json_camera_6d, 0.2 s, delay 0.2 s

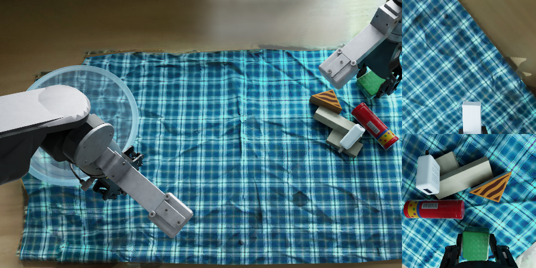R 306 -94 913, 5 48 88, -56 -71 42, 42. L -119 77 830, 11 31 95, -63 75 -17, 28. Camera 865, -5 -34 -94
{"right": {"position": [0.306, -0.094, 0.913], "rotation": [-0.828, 0.512, -0.228, -0.558, -0.713, 0.424], "gripper": 0.042}, "left": {"position": [-0.119, 0.077, 0.830], "rotation": [0.764, 0.581, -0.280, -0.635, 0.755, -0.167], "gripper": 0.028}}

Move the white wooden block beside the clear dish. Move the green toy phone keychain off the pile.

{"right": {"position": [0.307, -0.094, 0.913], "rotation": [-0.832, 0.503, -0.234, -0.553, -0.718, 0.423], "gripper": 0.055}, "left": {"position": [-0.103, 0.108, 0.858], "rotation": [0.833, 0.494, -0.249, -0.539, 0.825, -0.169], "gripper": 0.016}}
